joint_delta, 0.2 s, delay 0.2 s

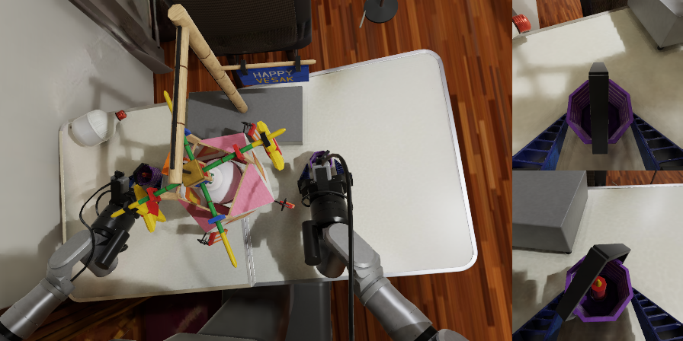R joints -10 -42 46 -96 24 35 -17, 403 -219 25, 79 10 -61, 14 -99 2, 76. L joints 2 53 -37 -96 -26 19 18, 374 306 32, 77 -14 -62, -23 -97 -6, 76. Camera 284 -201 903, 11 19 -98, 0 -98 -19

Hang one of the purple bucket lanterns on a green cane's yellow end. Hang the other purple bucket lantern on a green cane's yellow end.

R500500500500500500500478 L500500500500500500500479
